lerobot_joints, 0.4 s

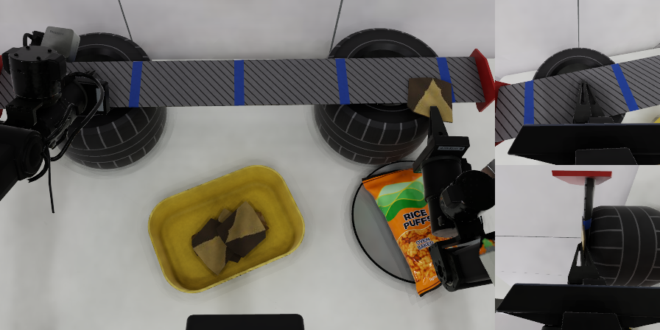R joints 11 106 -23 -85 -11 90, 420 -289 160, 100 -1 3, 3 1 -100, 0. L joints -10 106 -79 5 0 0, 480 261 170, 83 -14 -54, -16 -99 0, 0. Camera 5 -2 851, 42 1 -91, 1 -100 0
{"right_j1.pos": 10.5, "right_j2.pos": 106.1, "right_j3.pos": -23.4, "right_j4.pos": -85.3, "right_j5.pos": -11.1, "right_j6.pos": 89.6, "right_grip.pos": 0, "left_j1.pos": -9.9, "left_j2.pos": 106.0, "left_j3.pos": -78.8, "left_j4.pos": 5.2, "left_j5.pos": -0.2, "left_j6.pos": 0.1, "left_grip.pos": 0}

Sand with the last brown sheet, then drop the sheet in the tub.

{"right_j1.pos": 33.7, "right_j2.pos": 112.0, "right_j3.pos": -34.4, "right_j4.pos": -78.7, "right_j5.pos": -31.7, "right_j6.pos": 89.2, "right_grip.pos": 0, "left_j1.pos": -9.8, "left_j2.pos": 107.1, "left_j3.pos": -78.0, "left_j4.pos": 7.2, "left_j5.pos": -0.4, "left_j6.pos": 0.0, "left_grip.pos": 0}
